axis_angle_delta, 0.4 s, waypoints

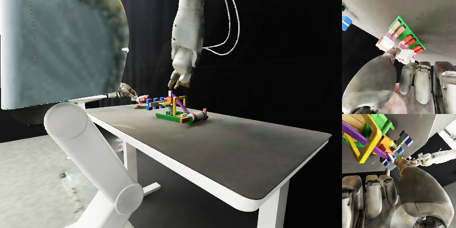R 466 18 158, -9 61 -79, -99 -15 0, 28, tips -37 -77 202, -33 -109 201, -18 -75 101, 2 -78 93, 20 -85 82. L 480 447 67, 52 -39 -76, 59 81 -1, 27, tips -46 82 195, -46 119 196, -21 77 100, 0 79 94, 18 86 83. Camera -139 -683 200, 63 75 -19, 77 -64 0

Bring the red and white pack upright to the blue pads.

right position: 0.0 0.0 0.0; rotation: 0.92 0.22 0.32 0.8; gripper: 3.0; thumb: 0.0 -0.1 0.0; index: 0.0 0.1 0.0; ring: 0.0 0.0 0.0
left position: 0.1 -0.1 -0.4; rotation: 0.77 0.15 -0.62 0.7; gripper: 2.9
